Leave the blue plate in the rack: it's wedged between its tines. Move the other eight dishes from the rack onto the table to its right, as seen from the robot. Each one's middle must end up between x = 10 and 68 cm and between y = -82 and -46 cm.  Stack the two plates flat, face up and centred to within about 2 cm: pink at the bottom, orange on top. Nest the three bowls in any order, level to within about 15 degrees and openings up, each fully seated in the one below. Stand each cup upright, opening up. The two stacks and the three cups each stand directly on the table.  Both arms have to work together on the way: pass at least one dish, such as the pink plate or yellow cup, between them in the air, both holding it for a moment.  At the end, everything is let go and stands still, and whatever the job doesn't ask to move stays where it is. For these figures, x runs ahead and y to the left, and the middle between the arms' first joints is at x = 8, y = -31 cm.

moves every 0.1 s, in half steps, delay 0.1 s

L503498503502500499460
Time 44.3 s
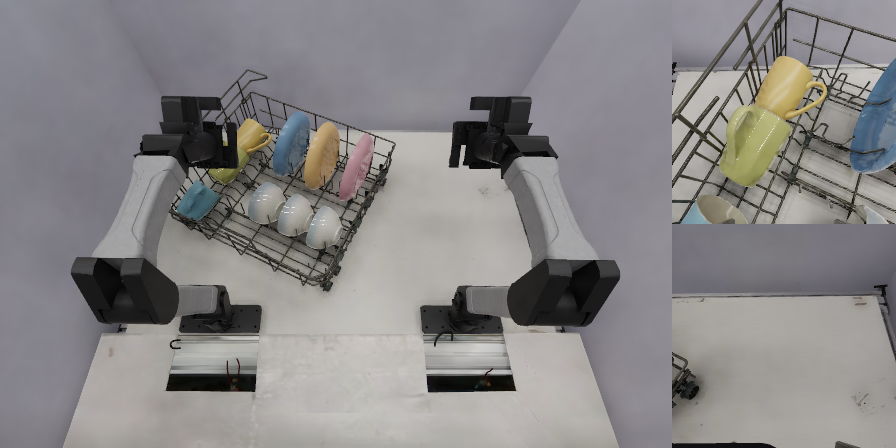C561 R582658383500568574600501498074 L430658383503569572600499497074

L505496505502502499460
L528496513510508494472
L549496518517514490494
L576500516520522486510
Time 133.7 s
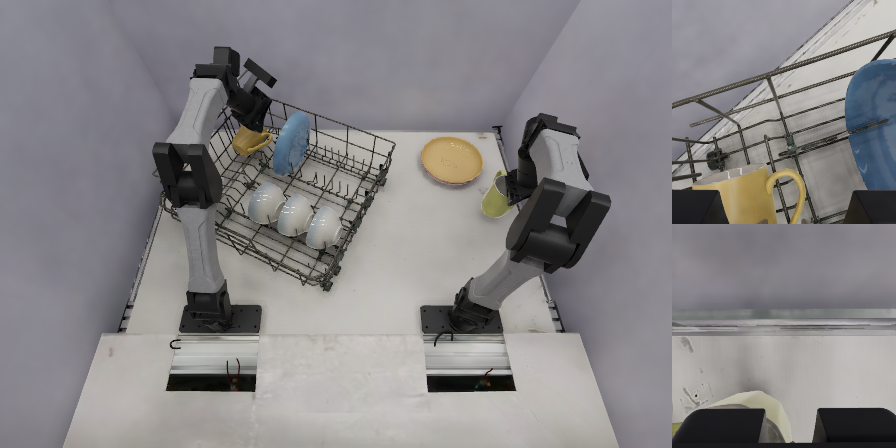C561 R618684368543590499499499400004 L443675429535582545572507431025

R509476512512500493497 L503554468478504499500
R507480506509500496497 L503554468478504499500
R504482501507500497497 L503556468478504499500
R500486498504498499497 L503556468478504499500
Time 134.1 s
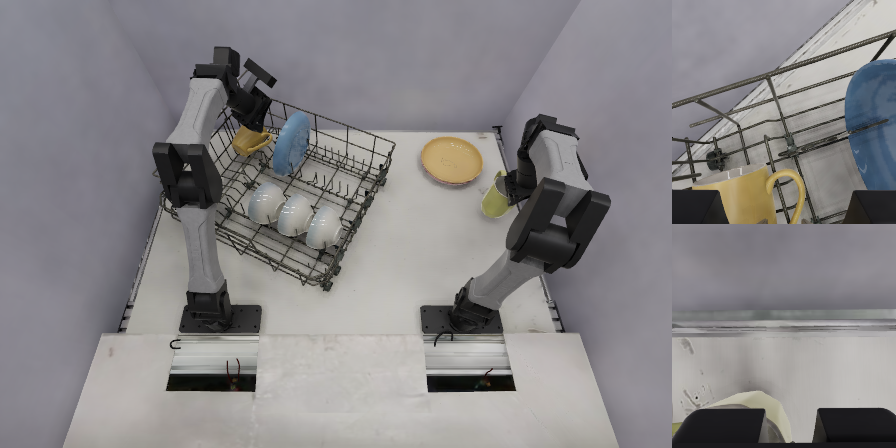C561 R619684368543590499499500400004 L443675429535582545572507431025

R502486499 L503554468478504499500
R502484500 L503556468478504499500
R503480503507498497497 L503556468478504499500
R503480503507498497497 L502556467478504499500
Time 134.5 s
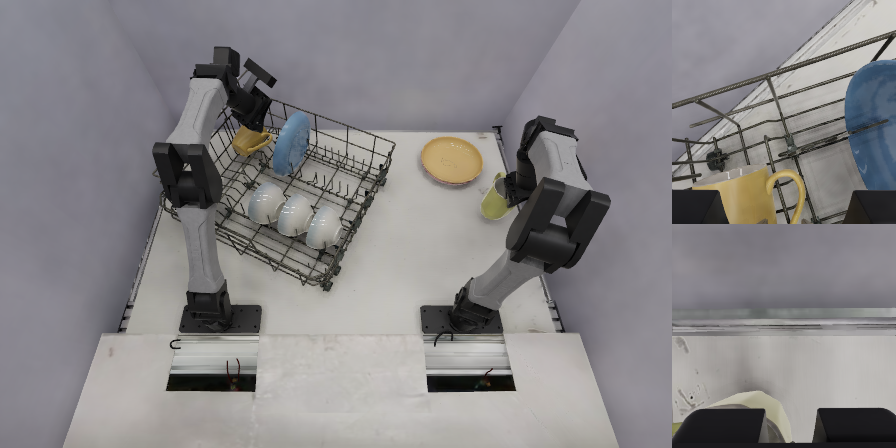C561 R618685368543590498499499400004 L443675429535582545572507431025

R503480505507498497497 L502556467478504499500
R503480505507498497497 L502556467478504499500
R503478505507498497497 L502556466478504499500
R505480503507498497497 L502556466478504499500
R505480505507498497497 L501550469480504499500
R503480505507498497497 L502542474482504500500
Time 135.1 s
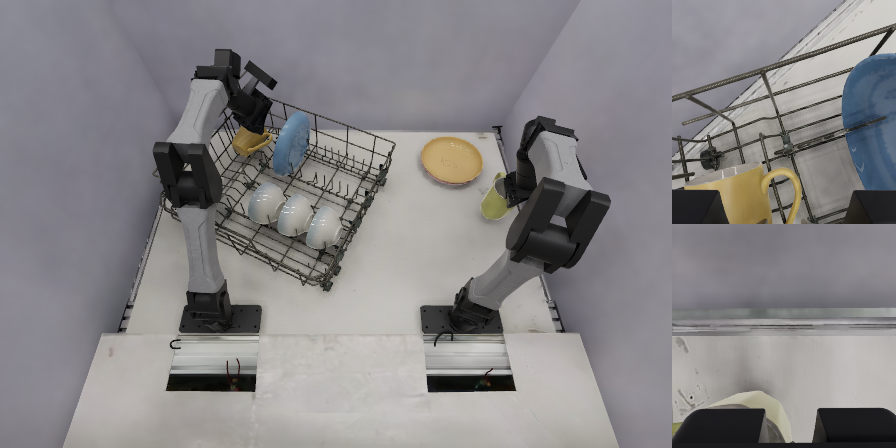C561 R618685368543590498499499400004 L443677428535583543572506431025

R503478505507498497497 L502540474482504500500
R503480505507498497497 L502540474482504500500
R503480505507498497497 L500540475482502500500
R503480505507498497497 L500540475484502500500
R503480505507498497497 L500538475484502500500
R503480505507498497497 L500538473484502500500
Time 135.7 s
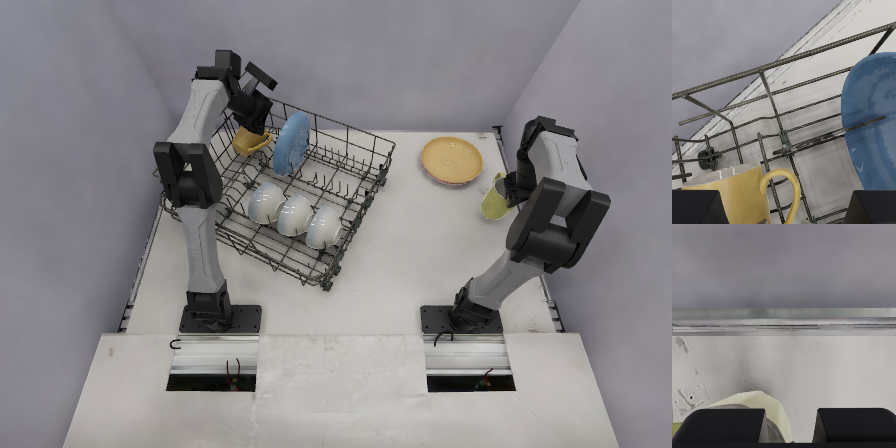C561 R618685368543590498499499400004 L444677428536583543572505431025

R503480505507498497497 L500538473484502500500
R503480505507500497497 L500538475484502500500
R503482505507500497497 L500538475484502500500
R503486505 L500538475484502500500
R503492505 L500538475484502500500
R503492505 L500536475484502500500
